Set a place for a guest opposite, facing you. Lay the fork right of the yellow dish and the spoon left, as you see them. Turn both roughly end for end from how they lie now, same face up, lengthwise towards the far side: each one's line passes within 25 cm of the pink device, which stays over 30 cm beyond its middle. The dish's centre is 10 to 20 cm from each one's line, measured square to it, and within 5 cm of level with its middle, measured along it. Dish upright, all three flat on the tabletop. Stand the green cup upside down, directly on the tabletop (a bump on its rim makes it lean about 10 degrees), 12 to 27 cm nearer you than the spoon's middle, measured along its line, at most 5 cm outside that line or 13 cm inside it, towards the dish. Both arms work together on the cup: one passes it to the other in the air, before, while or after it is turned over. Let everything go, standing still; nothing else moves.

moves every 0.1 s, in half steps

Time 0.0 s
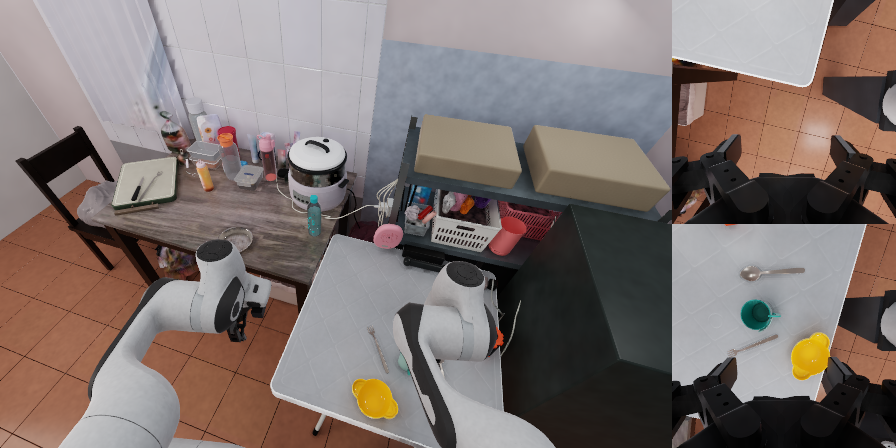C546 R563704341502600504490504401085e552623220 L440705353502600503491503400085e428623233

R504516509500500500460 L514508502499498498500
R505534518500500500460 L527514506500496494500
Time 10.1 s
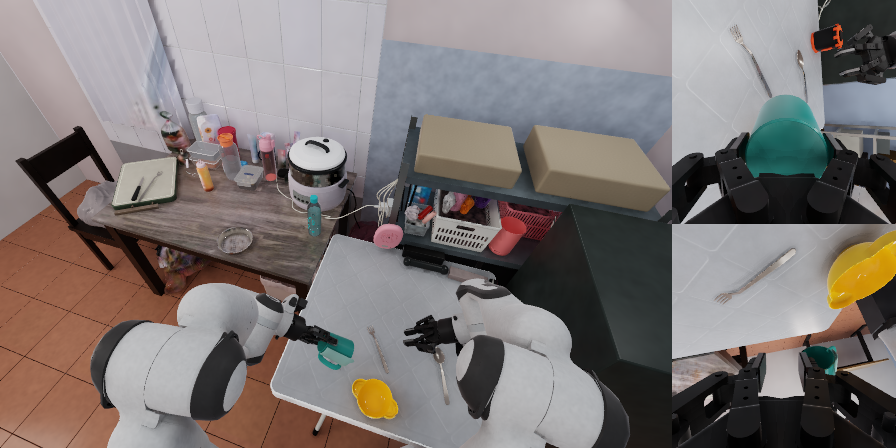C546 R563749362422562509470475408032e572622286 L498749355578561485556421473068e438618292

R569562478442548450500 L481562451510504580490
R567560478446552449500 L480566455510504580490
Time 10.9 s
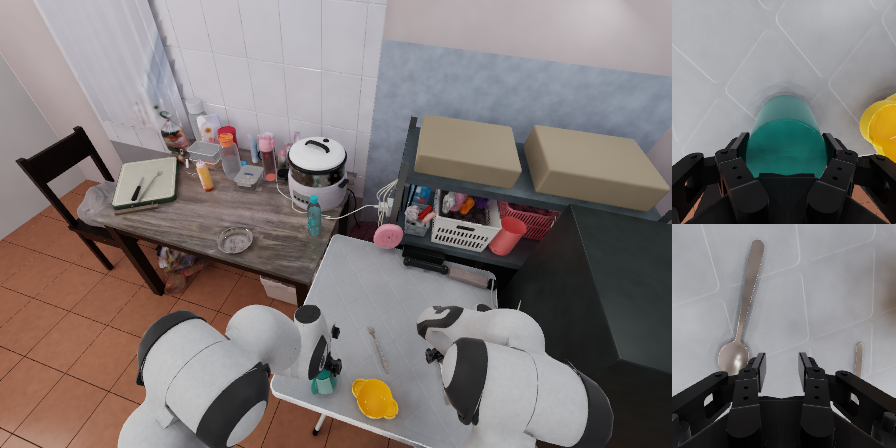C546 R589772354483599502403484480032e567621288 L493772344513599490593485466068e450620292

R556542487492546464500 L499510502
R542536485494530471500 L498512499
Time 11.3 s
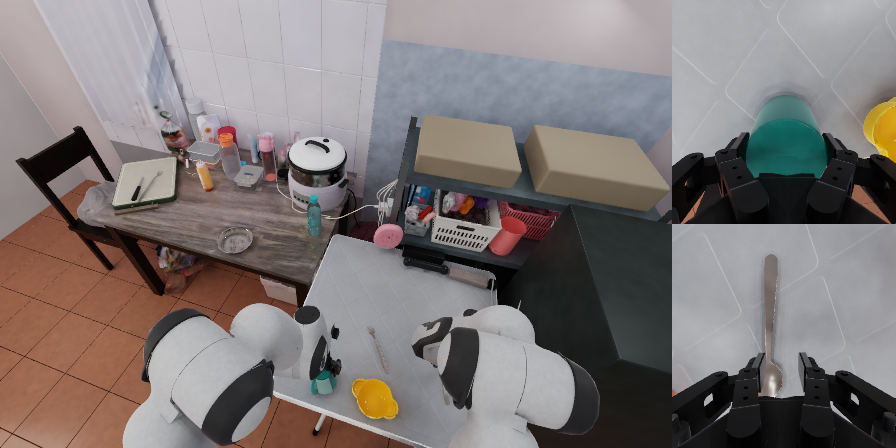C546 R597778352499600500400499499032e568624293 L493774344513599490593484466071e451620293

R526516495 L502498501501500498517
R506512500 L502498501500500500512
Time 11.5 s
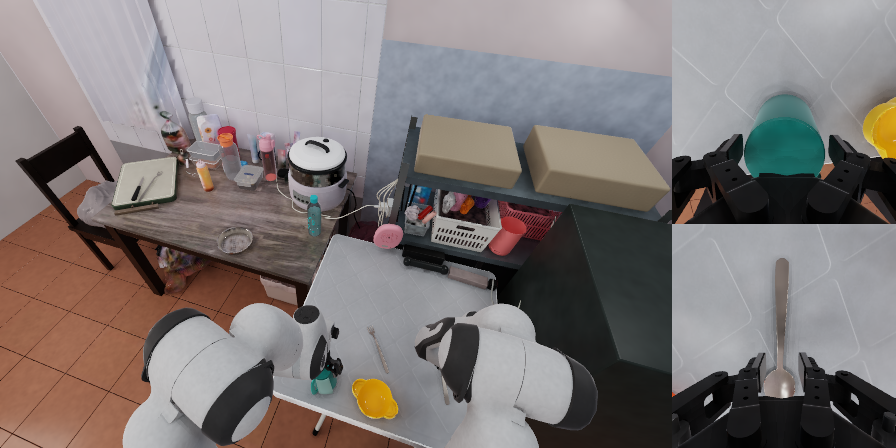C546 R599780351500600500400500501032e569625295 L493774344513599490593484466083e451620293

R496498505
hold
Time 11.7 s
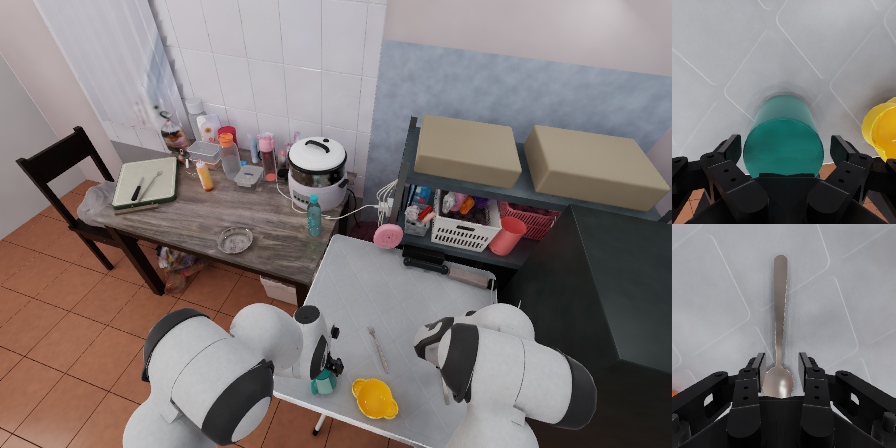C546 R599780352500600500400500501032e568625295 L493774344513599490593484466085e451620293

hold
hold
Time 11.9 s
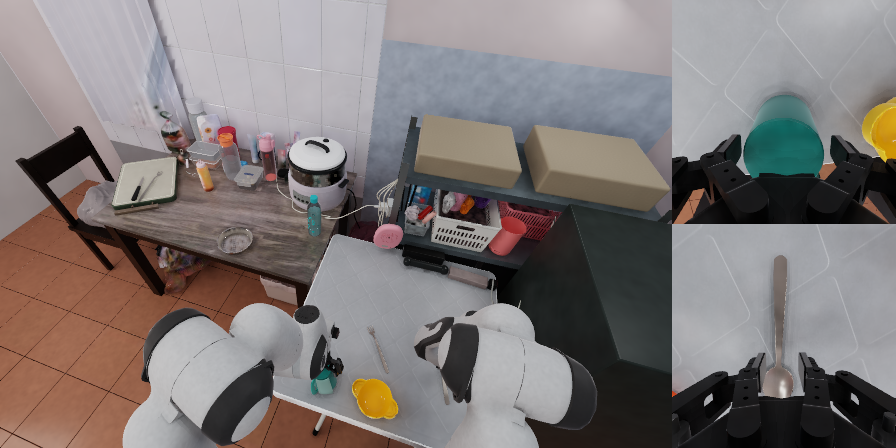C546 R599780352500600500400500501032e568625295 L493774344513599490593484466085e450620293

hold
R502514499 L498484501
R502528499 L495468503
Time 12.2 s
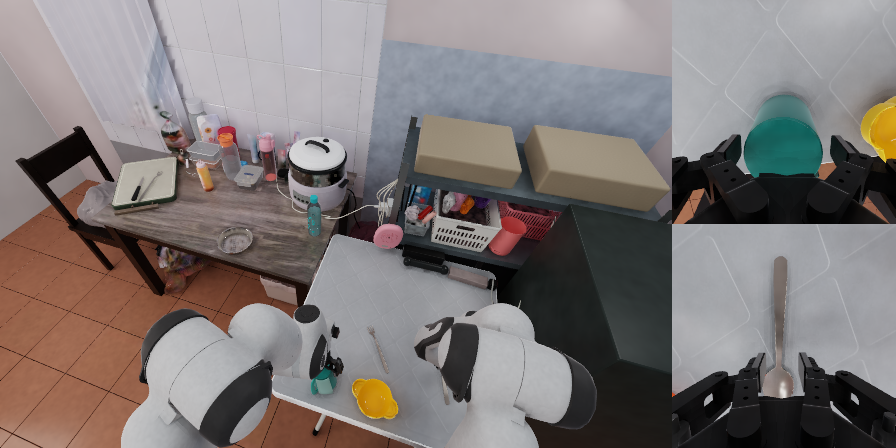C546 R599781351500600499400500501032e569626296 L493772345513599490593484466085e449620292

R504544501500504500500 L477438506502500501500
R505550505 L460422507
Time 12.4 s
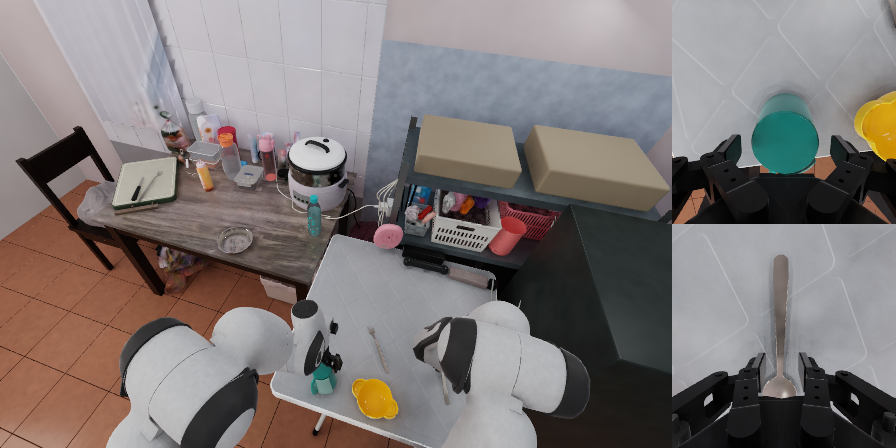C546 R599786351500600499400500502032e570628300 L491765346513599491593484465085e444617286

R503538505 L420422510504500507500
R503526503502502501500 L394432513507500512500
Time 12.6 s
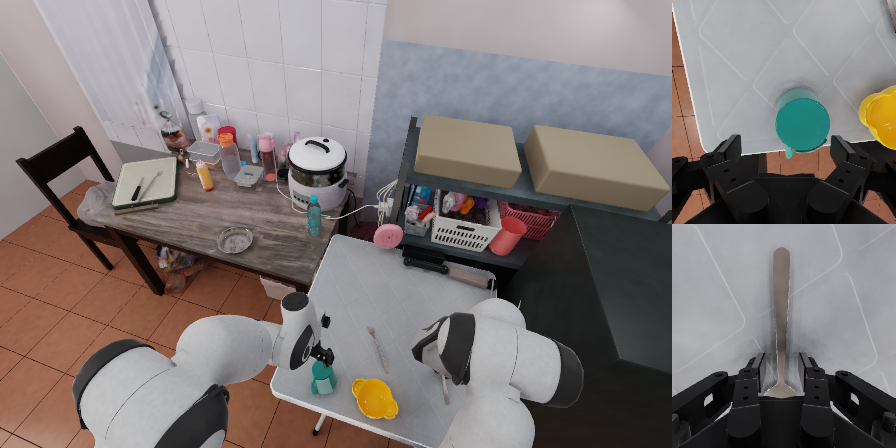C546 R600789351500600499400500503032e572631303 L482757347511599492593487465085e435615277

R501510502502502501468 L377446515508500515500
R499504504502500501468 L380450513509500513500
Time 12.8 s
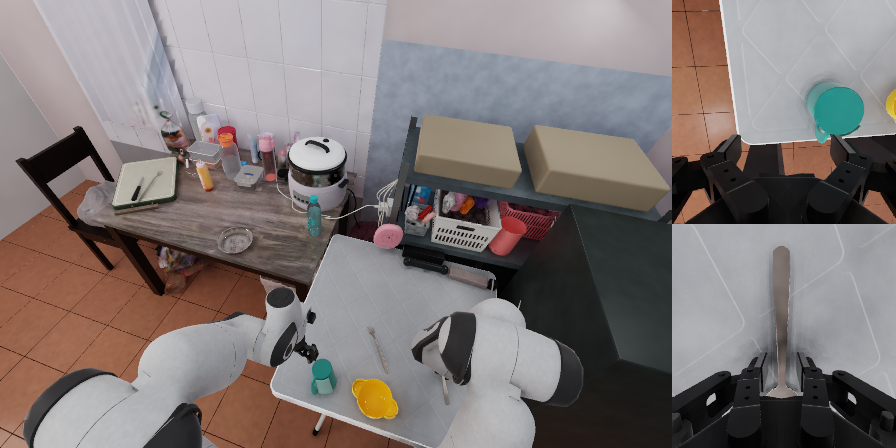C546 R600790351500600499400500503024e572631304 L469751349506600496593493465085e429615269

R499502504502500501472 L390458512507500510500
R499502502500500500481 L403464512507502510500
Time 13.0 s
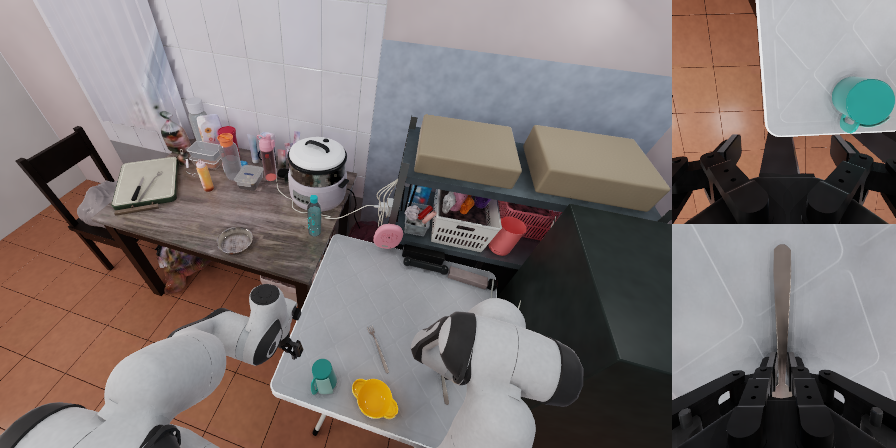C546 R600790351500600500400500503010e572631304 L458747350502600499594498465085e425615261

R502502501500500500489 L436476507505502505500
R500502500500500500491 L459484505
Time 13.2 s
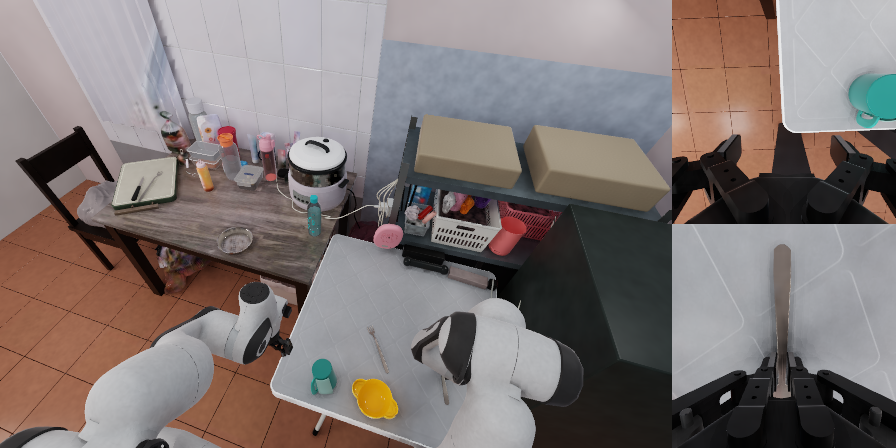C546 R600790351500600500400500503009e572631304 L451744351500600500594500465085e424616257

R500502500500500500491 L485496502
R500502500500500500491 L495498503
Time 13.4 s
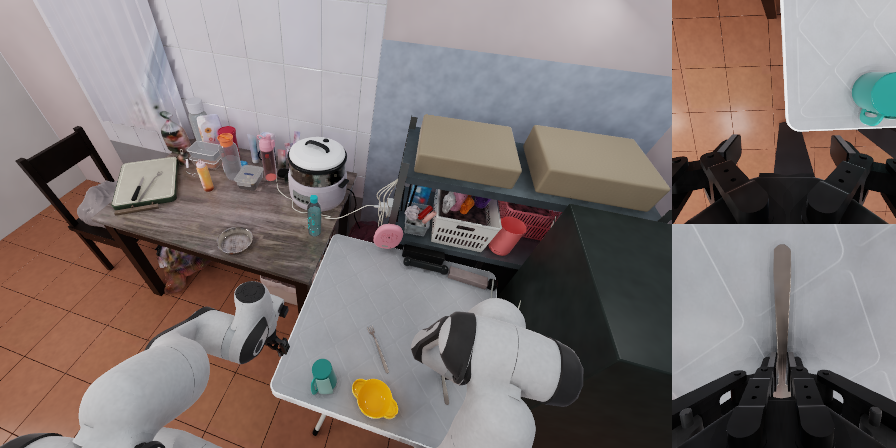C546 R600790351500600500400500503009e572631304 L450744351500600500594500465085e424616256

hold
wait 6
R498482501
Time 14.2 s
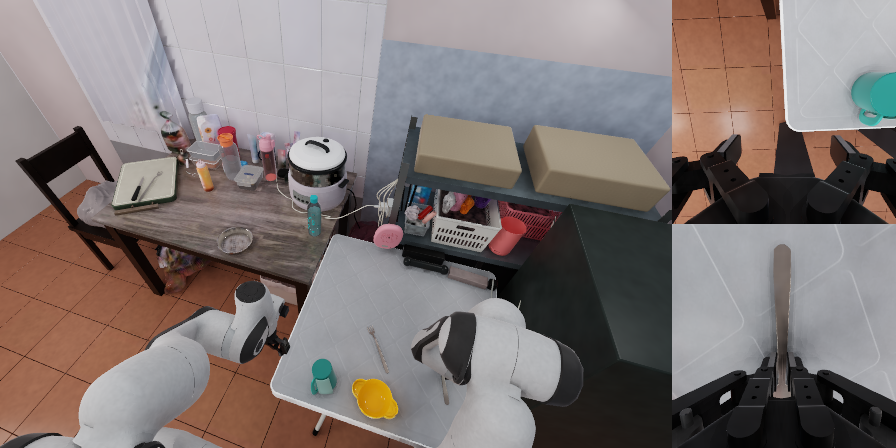C546 R600790351500600500400500503009e572631303 L450744351500600500593500464085e424616256

R498462501
R459436511500474500491
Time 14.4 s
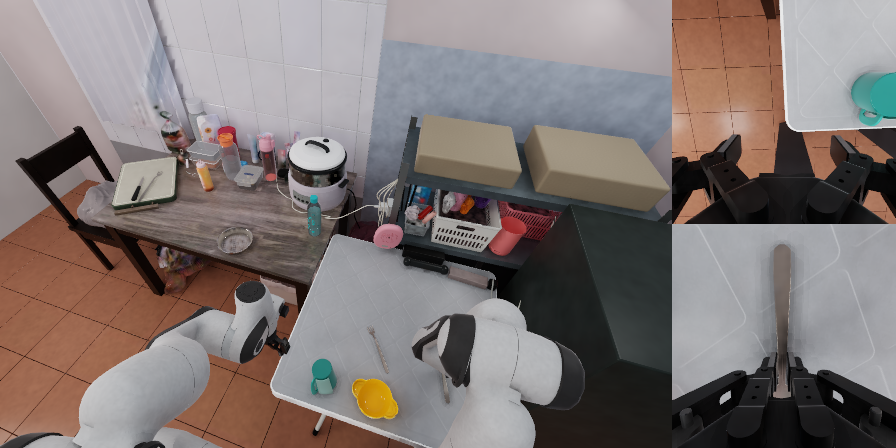C546 R599786352500600500400500499009e570628300 L450744351500600500593500464085e424616256

R424426520500452500491
R385448530500426500491
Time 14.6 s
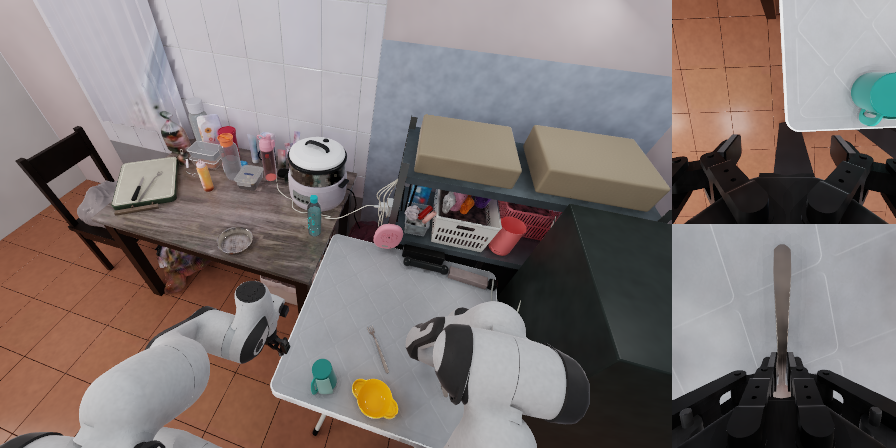C546 R589779355500600500403500476009e566624295 L450744351500600500593500465085e424616256

R378472534500406500491
R377492536500402500491
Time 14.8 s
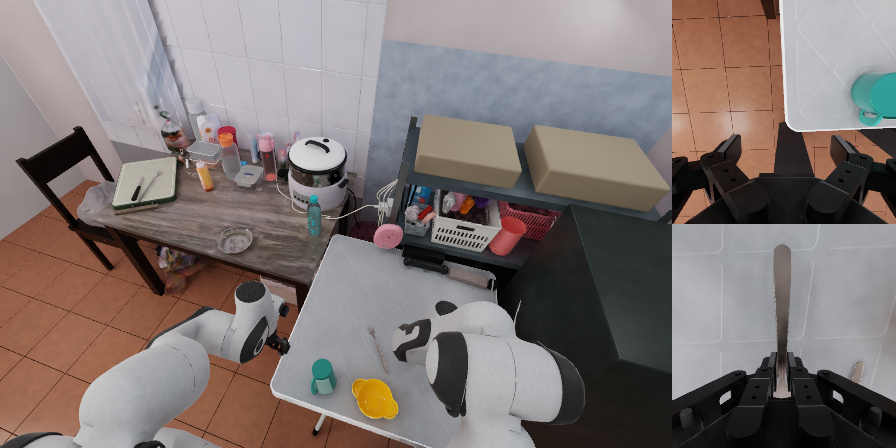C546 R575777359500600500418500442009e562623293 L450744351500600500593500465085e424616256

R379494538501402498491
R378494540500402500491
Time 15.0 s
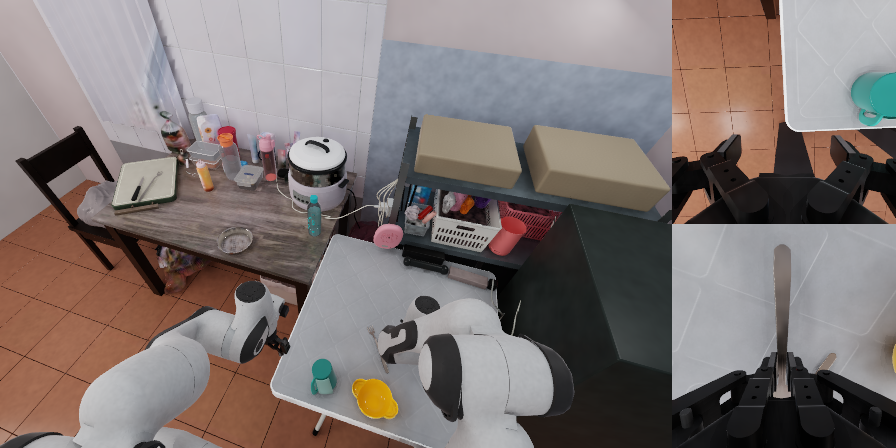C546 R562776363500600500445500416009e559624294 L450744351500600500593500465085e424616256

R378498540500402500491
R378498540500402500491
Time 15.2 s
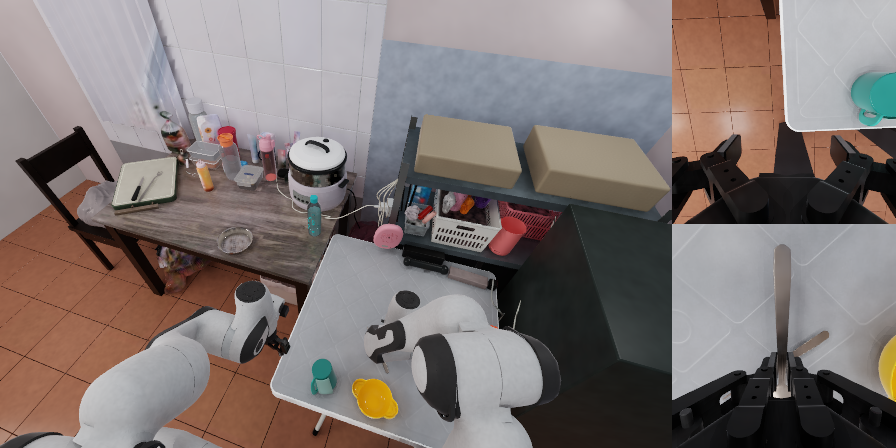C546 R549776367499600500481500402009e557625297 L450744351500600500593500464085e424616256

R378498542501402498491
R376496541498400499491
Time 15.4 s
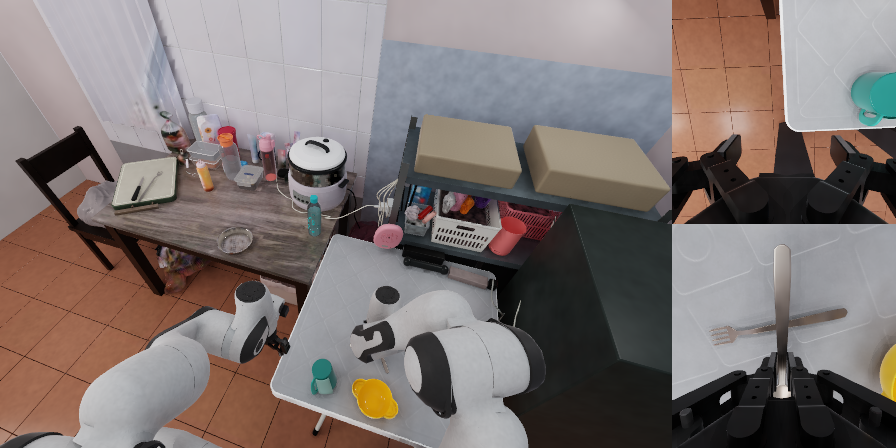C546 R538776370500600500509500400009e555626299 L450744351500600500593500464085e424616256

R380496543498400499491
R382498543500402500491
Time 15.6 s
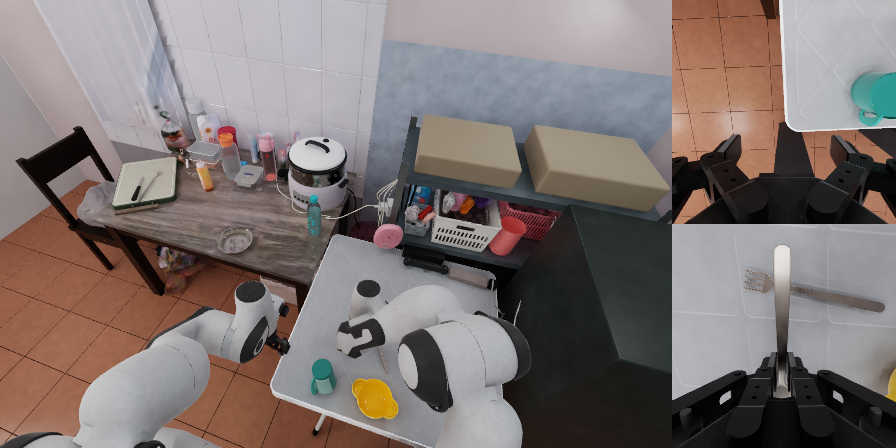C546 R525776374499600500546500411009e553628303 L450744351500600500593500464085e424616256

R380502543501402498491
R383520539501410498491
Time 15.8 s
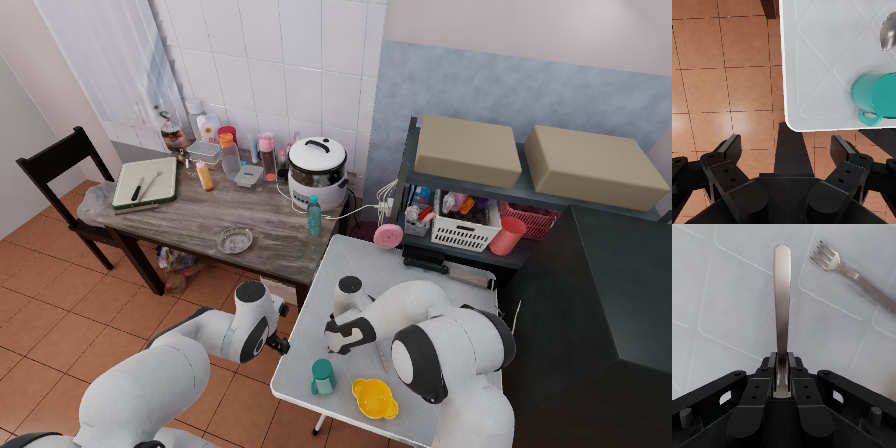C546 R508777379500600500581500441009e550633309 L450744351500600500593500464085e424616256

R388536541501418498491
R431552530500450500491
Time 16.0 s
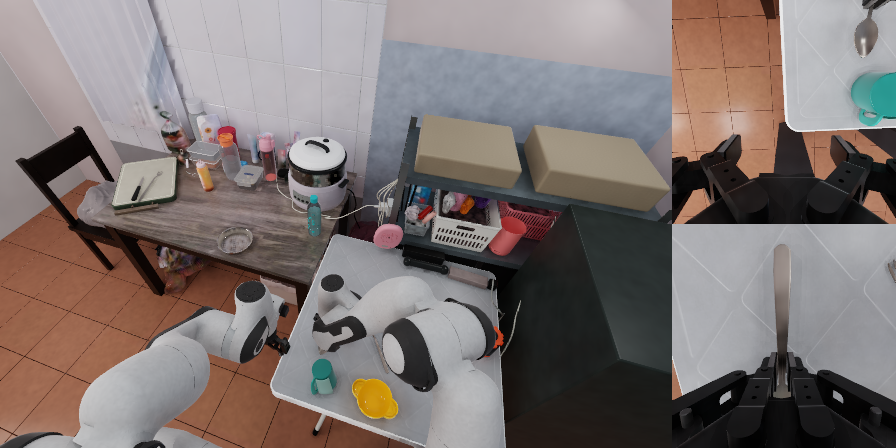C546 R497782382499600500594501465009e547639315 L450744351500600500593500464085e424616256

R468554518501482498491
R499538510501494498491
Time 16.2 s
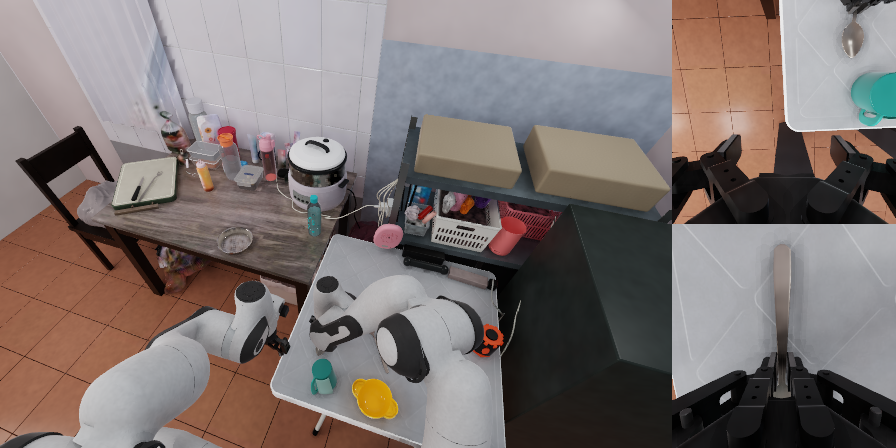C546 R495787384500600499595500469009e546644319 L450744351500600500593500464085e424616256

R497526503
R501510504502500499521
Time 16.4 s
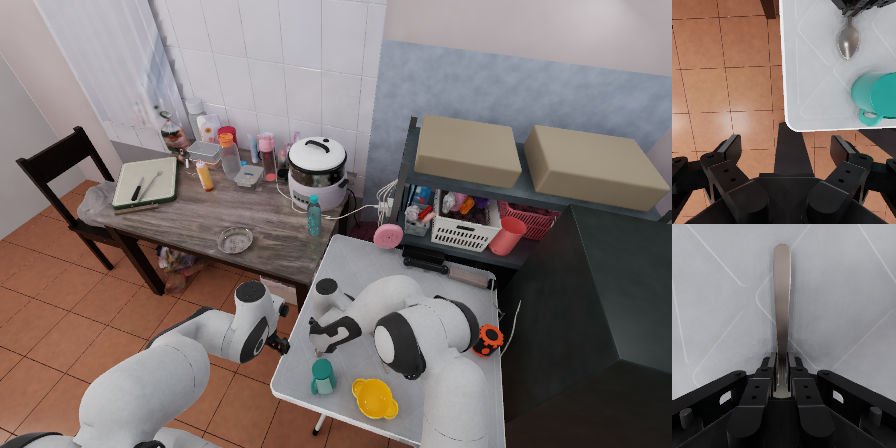C546 R494790384499600499595500470009e545645320 L450744351500600500593500464085e424616256

R503502505502500499521
R504500501501500498521
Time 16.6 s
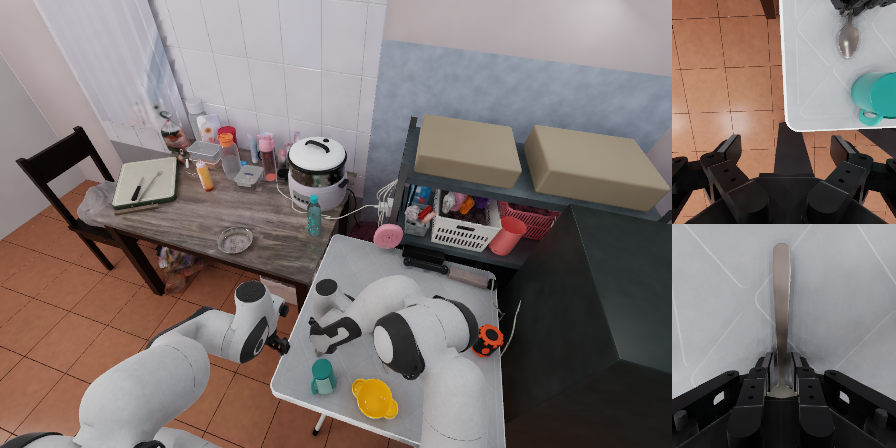C546 R495790384500600499595500470018e545646320 L450744351500600500593500464085e424616256

R501498502500500500512
R501496502
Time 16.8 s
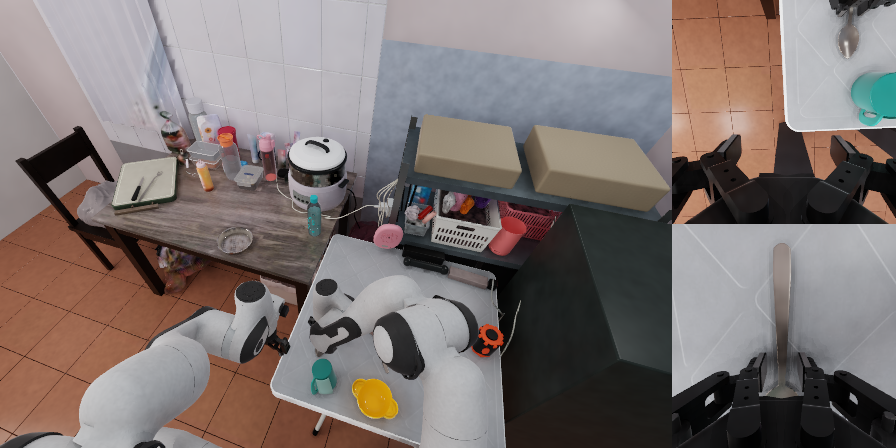C546 R495790384500600499595500470030e545646320 L450744351500600500593500464085e424616256

R502496501
hold
hold
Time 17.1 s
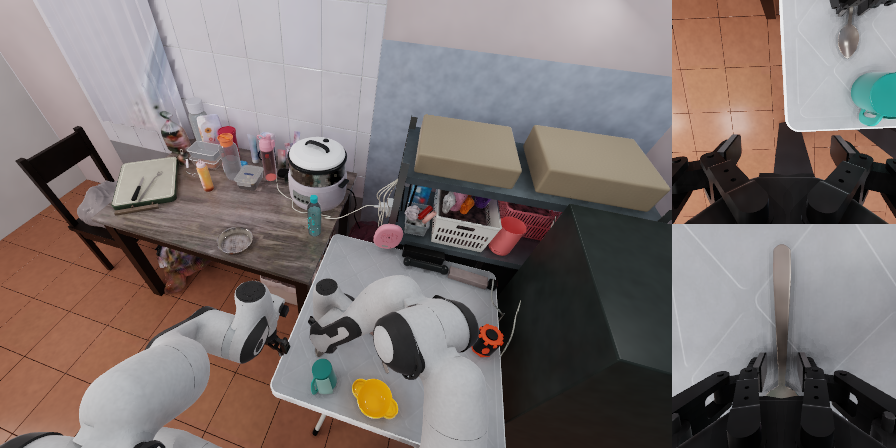C546 R495790384500600499595500470030e545646320 L450744351500600500593500464085e424616256

hold
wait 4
R502482501
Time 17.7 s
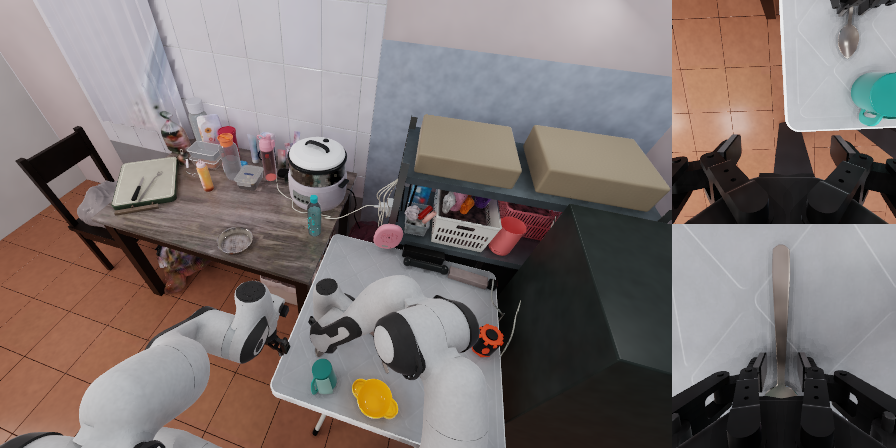C546 R495790384500600499595500470030e545645320 L450744351500600500593500464085e424616256

R502464501
R526456495501534498500
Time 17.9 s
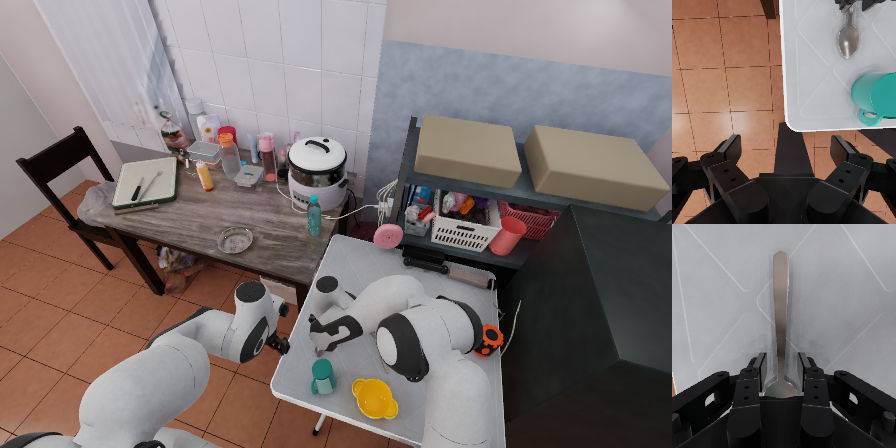C546 R496785384500600500594500465030e546642318 L450744351500600500593500464085e424616256

R548462487500566500500
R563480483500586500500
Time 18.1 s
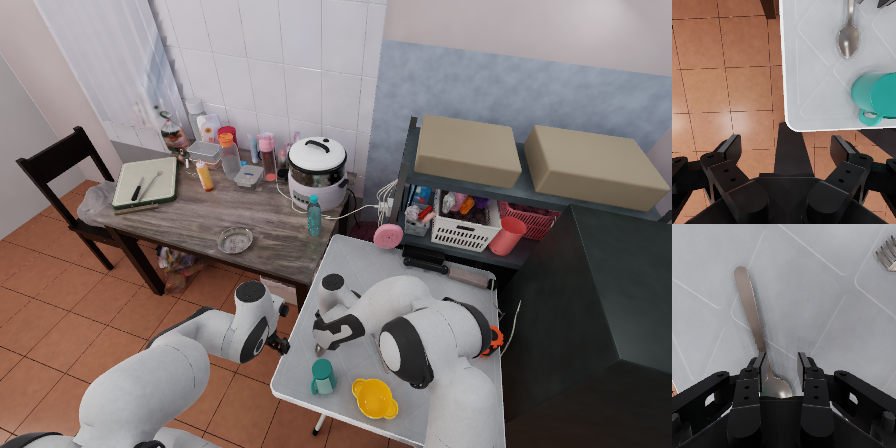C546 R500782383500600499585499447030e547639315 L450744351500600500593500464085e424616256

R561488484502596501500
R558494487501598498500
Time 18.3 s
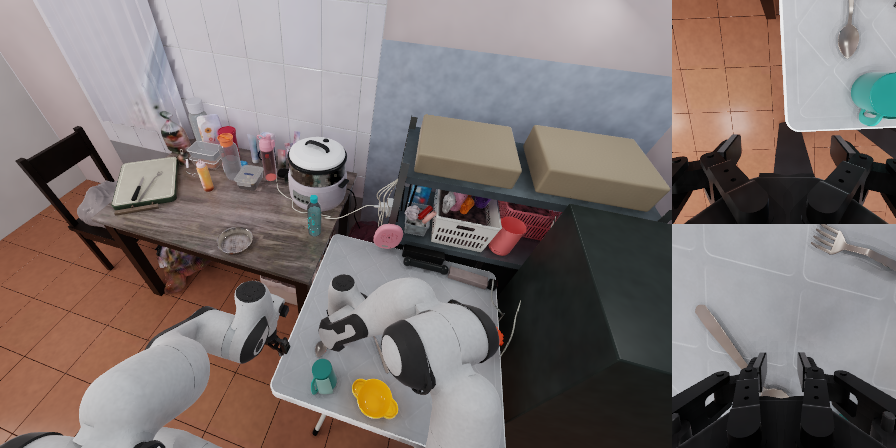C546 R509781381500600499552500415030e547635311 L450744351500600500593500464085e424616256

R556494487500596500500
R558496487500596500500
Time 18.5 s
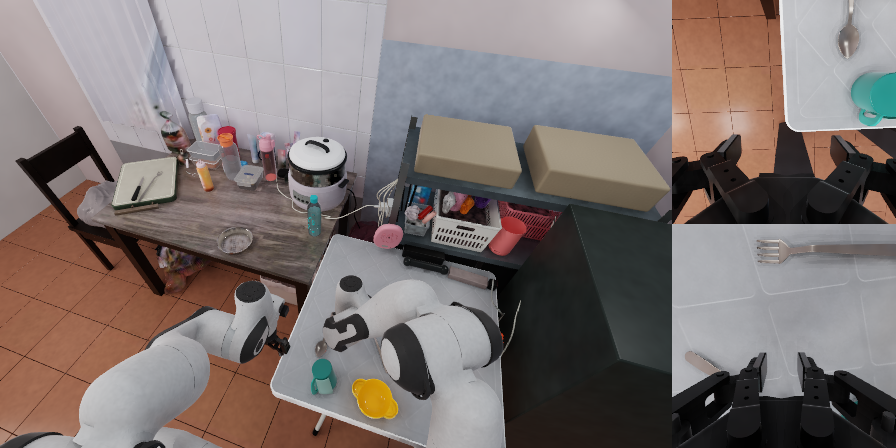C546 R515780380500600499518499402030e547633309 L450744351500600500593500464085e424616256

R562498488502596499500
R558500485502598499500
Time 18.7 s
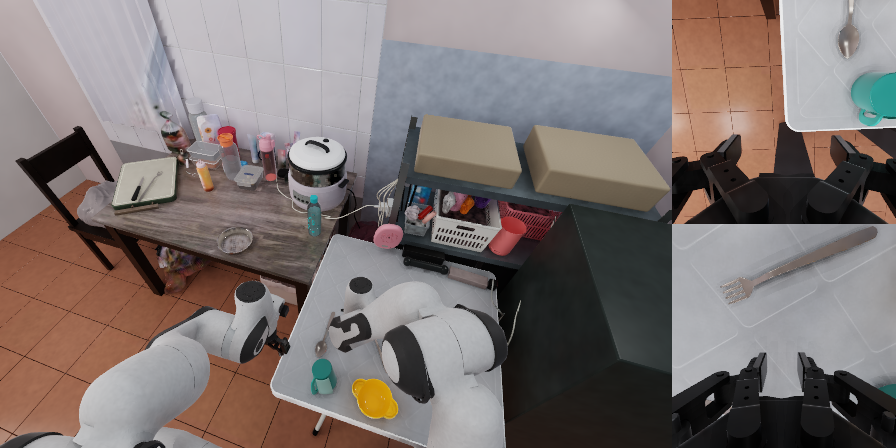C546 R522780379500600499481499402030e547632307 L450744351500600500593500464085e424616256

R558498485502598501500
R560498486500598500500
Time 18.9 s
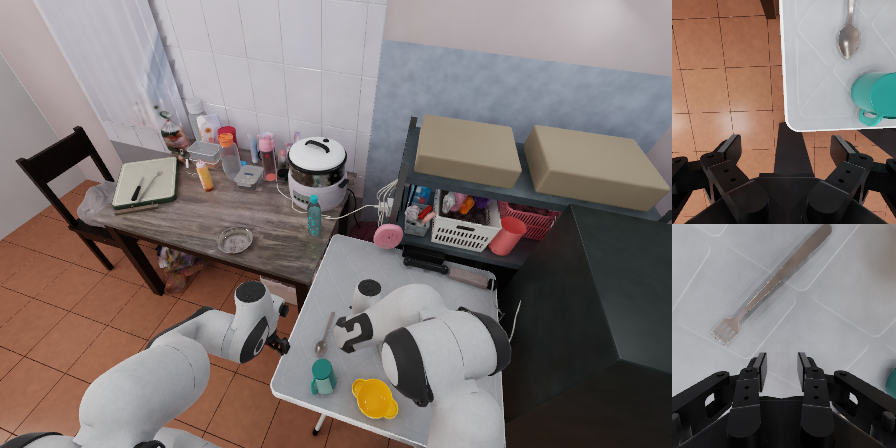C546 R526780377500600500454499411030e547631305 L450744351500600500593500464085e424616256

R562500488501596498500
R553500490501588498500
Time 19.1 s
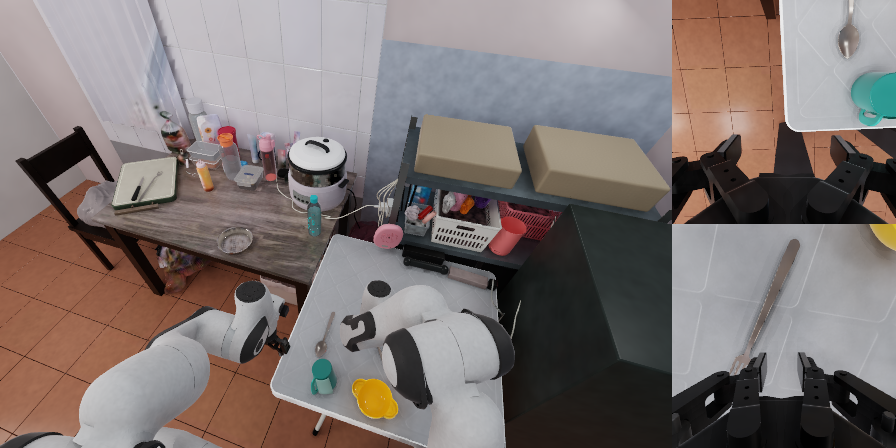C546 R535780376500600499420500440030e547630304 L450744351500600500593500464085e424616256

R549500489502580499500
R544498492502552501500
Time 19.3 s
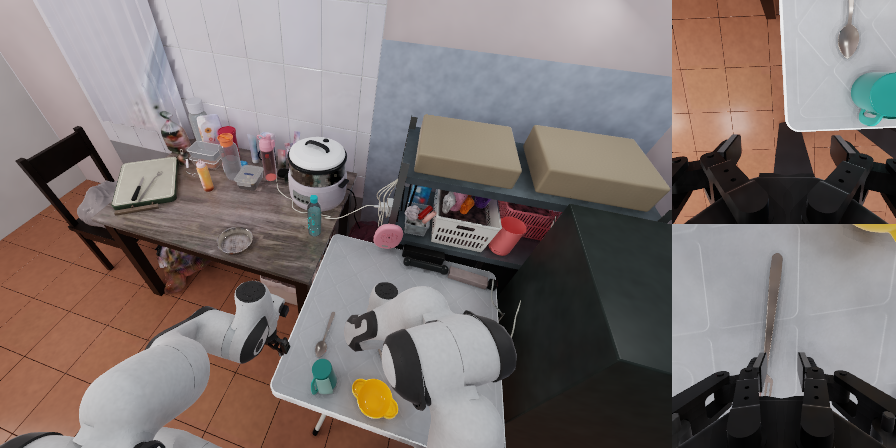C546 R539780375500600499408500460030e546629303 L450744351500600500593500464085e424616256

R540498493502526501500
R520498497500512500500
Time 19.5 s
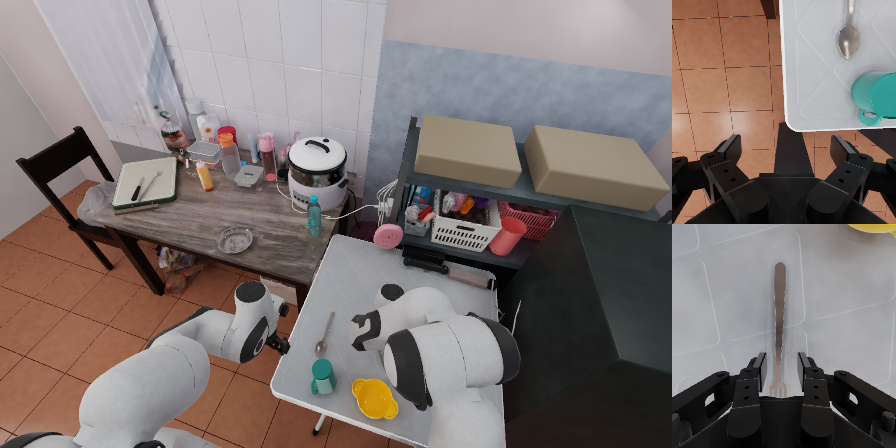C546 R544780374500600500404500471030e547629302 L450744351500600500593500464085e424616256

R506500502
R495500503
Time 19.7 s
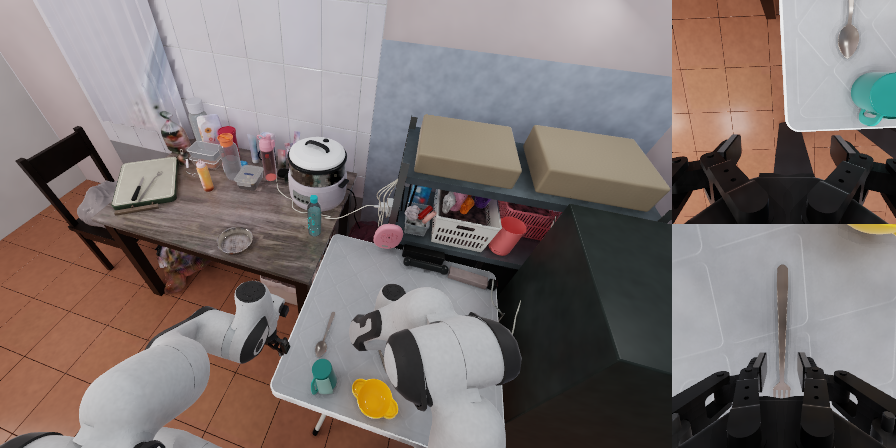C546 R544780374500600500404500471030e547629302 L450744351500600500593500464085e424616256

hold
hold
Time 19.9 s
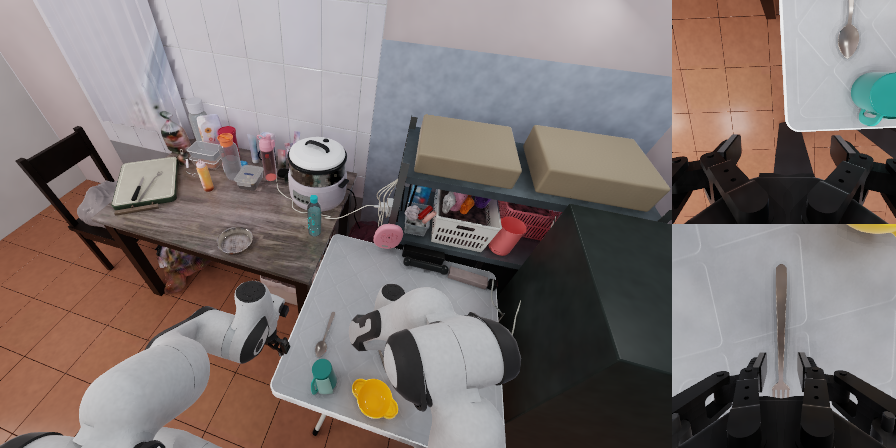C546 R544780374500600500404500471030e547629302 L450744351500600500593500464085e424616256

hold
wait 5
R499514502
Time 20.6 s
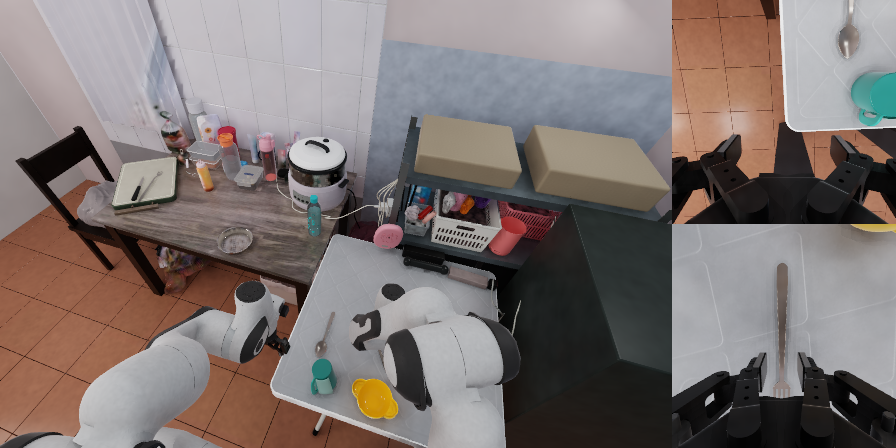C546 R544780374500600500404500471030e547629303 L450744351500600500593500464085e424616256

R501528502
R500542506502502501500
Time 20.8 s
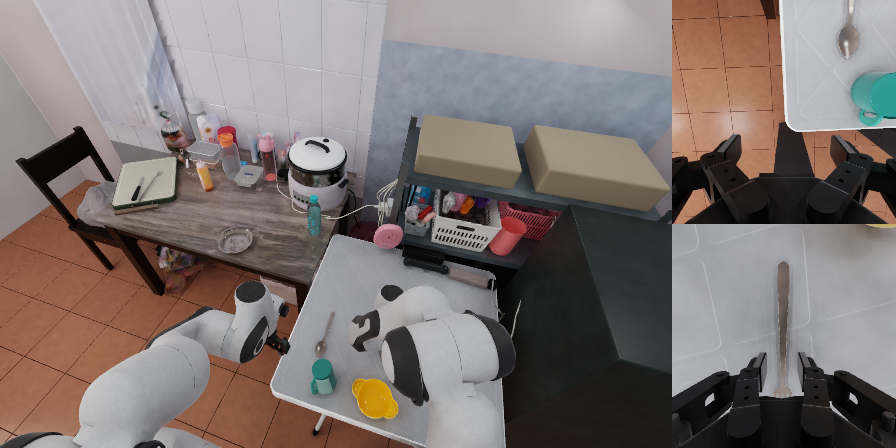C546 R544784374501600500404501472030e547631305 L450744351500600500593500464085e424616256

R500546506502504501500
R500536506
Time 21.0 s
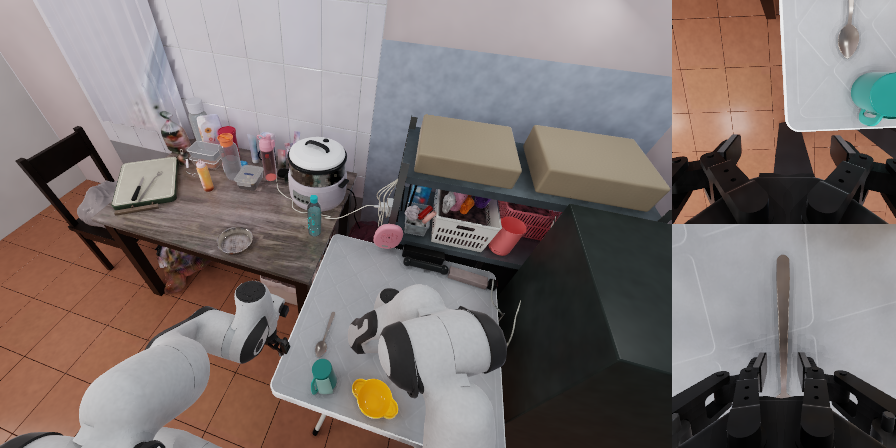C546 R544788375501600500404501473030e546634309 L450744351500600500593500464085e424616256

R500524506
R499508504499502502470
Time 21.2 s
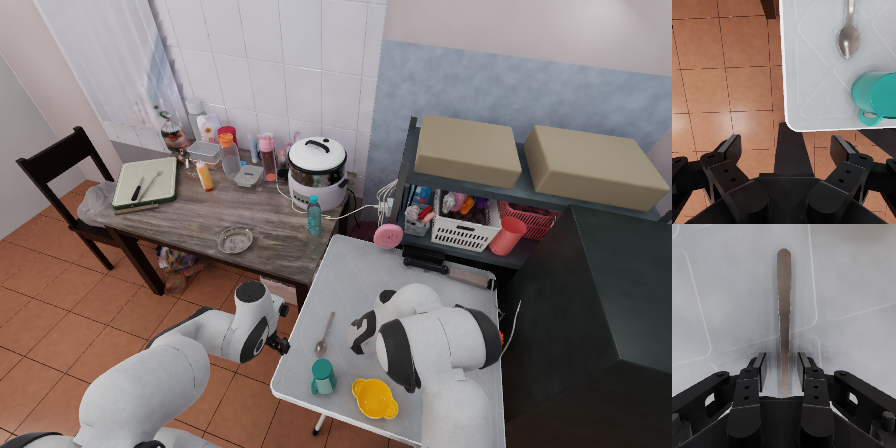C546 R544790375501600500404501473030e546635311 L450744351500600500593500464085e424616256

R498502499499502502470
R498500499499500502473
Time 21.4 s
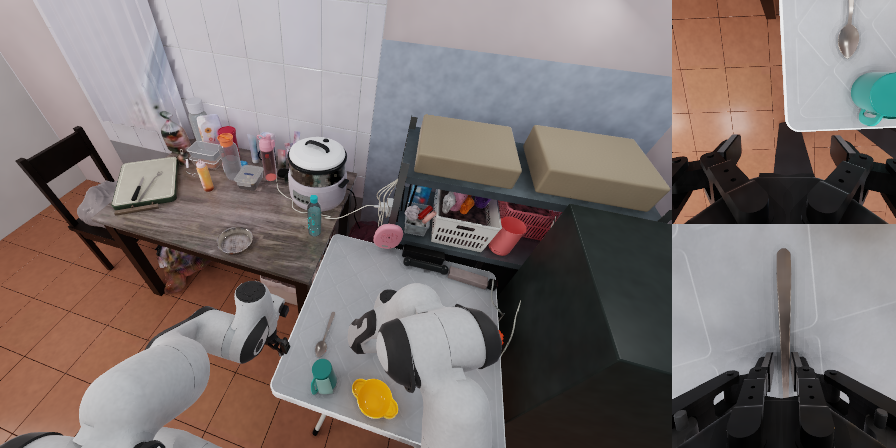C546 R545790375501600500403501474018e546635311 L450744351500600500593500464085e424616256

R498500499501500502482
R500500500501500502491
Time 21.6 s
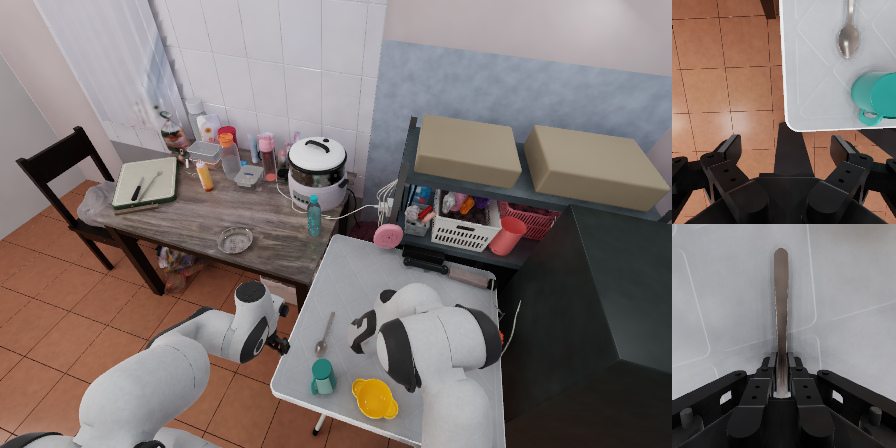C546 R544790375500600500404500474008e546635311 L450744351500600500593500464085e424616256

R500500500500500500492
R498500499500500500492
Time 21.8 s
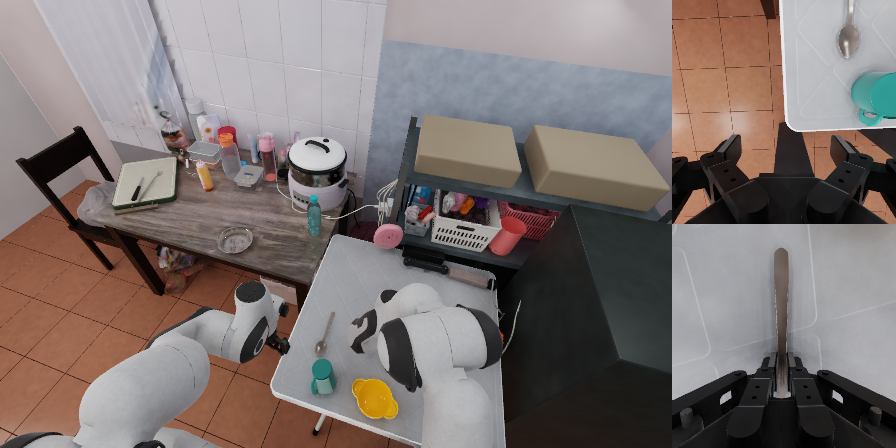C546 R544790375500600500404500474008e546635311 L450744351500600500593500464085e424616256

R498500499500500500492
hold
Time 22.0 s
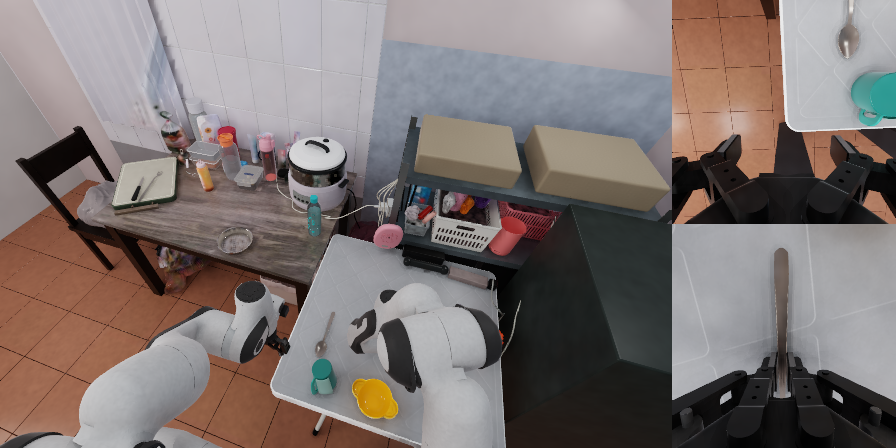C546 R544790375500600500404500474008e546635311 L450744351500600500593500464085e424616256

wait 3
R500484500500496500492
R501468498500494500492
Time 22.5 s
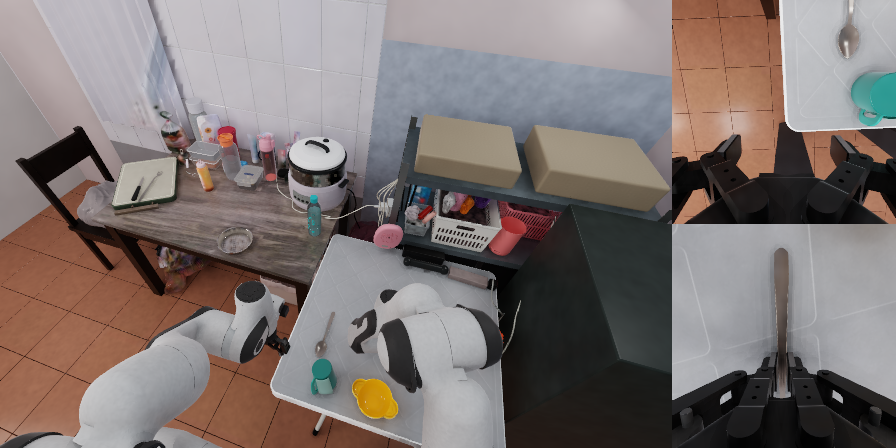C546 R544789375500600500404500472008e546634310 L450744351500600500593500464085e424616256

R505456495500464500492
R513458491500434500492
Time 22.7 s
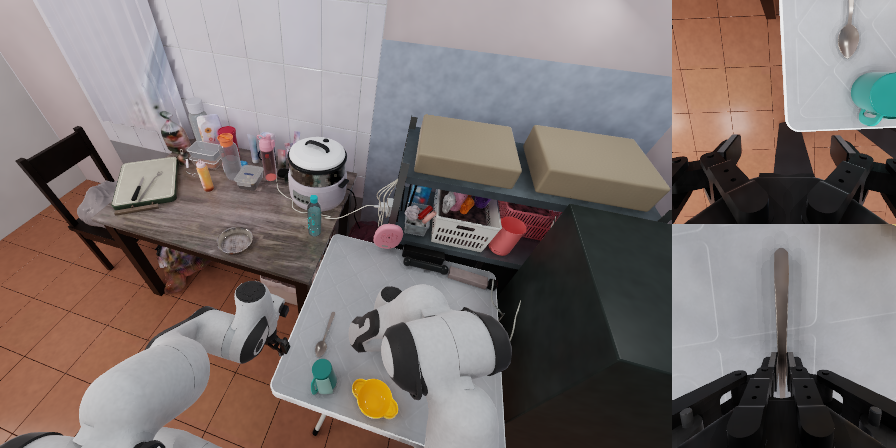C546 R544784375500600500411500455008e548632306 L450744351500600500593500464085e424616256

R523470486500418500492
R530474484500410500492
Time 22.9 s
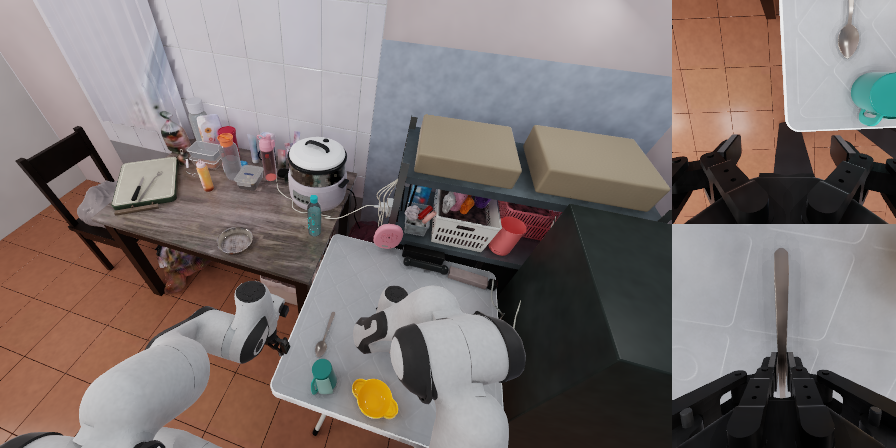C546 R547782373500600500430500428008e552629304 L450744351500600500593500464085e424616256

R531480480500406500492
R533484478498406499492
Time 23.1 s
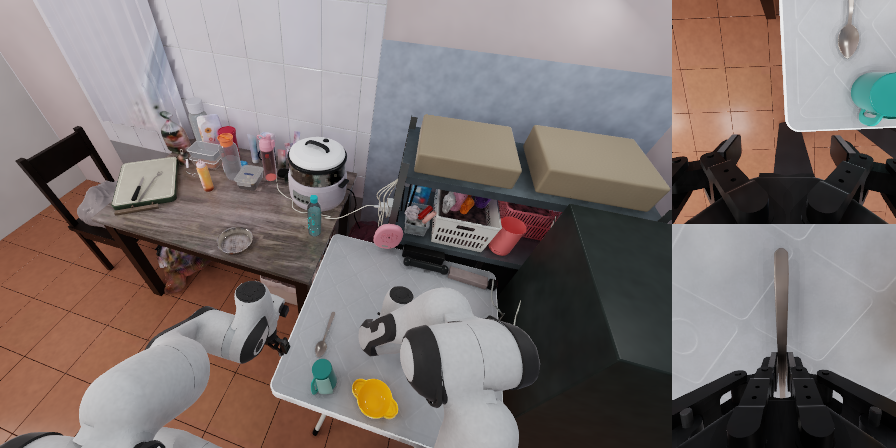C546 R550780371500600500460500408008e555628302 L450744351500600500593500464085e424616256

R534490476498406499492
R533492478500406500492
